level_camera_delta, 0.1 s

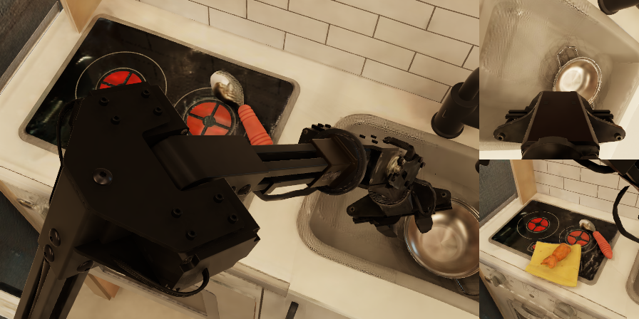R 177 596 221, 40 92 0, 92 -40 1, 27. Camera 666, 0 90 44, 100 0 0

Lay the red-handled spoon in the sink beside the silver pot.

R501446501499492508503
